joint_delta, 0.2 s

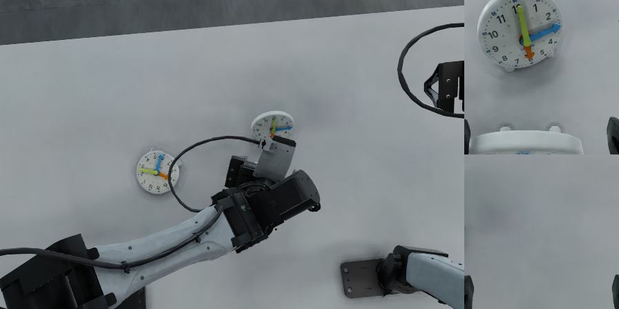R joints -13 77 98 -83 -6 -12, 277 -345 302, 47 0 -88, 1 -100 0, 98. L joints -69 103 65 -20 -30 -38, 229 -70 84, 63 -26 -73, -38 -93 0, 97. Camera 55 20 802, 28 -3 -96, -10 -100 0

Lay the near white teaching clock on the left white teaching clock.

L505505464525514510501
